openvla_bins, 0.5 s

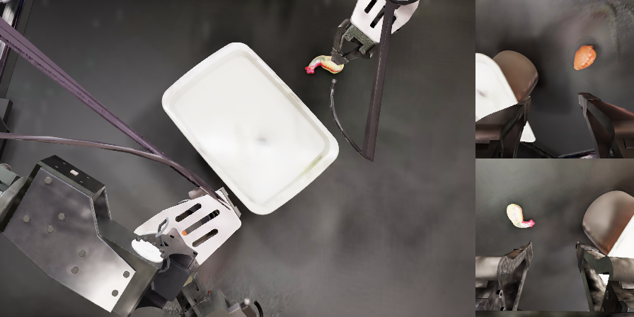R 148 -154 636, -35 31 88, -53 71 -46, 46. L -63 76 566, 5 -7 100, -84 54 8, 55. Camera 703, 1 -30 -96

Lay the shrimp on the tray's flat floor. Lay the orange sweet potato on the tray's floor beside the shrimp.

143 117 152 151 134 104 177 126 155 143 133 99 145 213
